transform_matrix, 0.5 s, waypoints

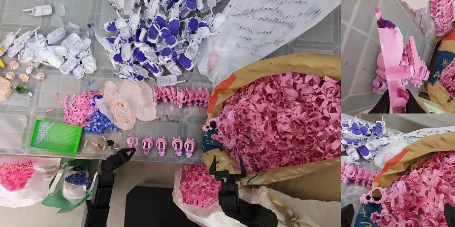R 429 -228 339, 96 -1 -28, 8 -96 28, 99. L 438 201 77, 49 -67 -56, 27 -49 83, 16. Camera 449 9 1509, 13 1 -99, 5 -100 0
right matrix: 0.272 0.077 0.959 0.429 0.288 -0.957 -0.005 -0.228 0.918 0.278 -0.283 0.339; gripper: 0.099
left matrix: 0.829 0.272 0.488 0.438 0.556 -0.487 -0.673 0.201 0.055 0.830 -0.555 0.077; gripper: 0.016

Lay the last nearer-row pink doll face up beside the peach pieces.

left matrix: 0.824 0.298 0.481 0.434 0.566 -0.444 -0.695 0.204 0.006 0.845 -0.535 0.068; gripper: 0.012
